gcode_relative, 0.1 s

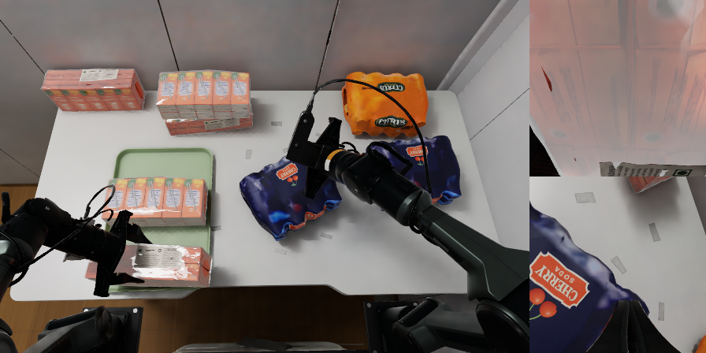R 346 -109 202, 56 32 -77, 82 -34 46, 0. L 128 231 139, -15 -53 -84, 99 -9 -12, 70. Camera 2 -2 862, 40 -3 -92, -1 -100 2

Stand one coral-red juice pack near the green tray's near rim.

T2 G91 G1 X-0.3 Y0.0 Z-0.1 A0.1 B0.1 C-0.3 S29.9
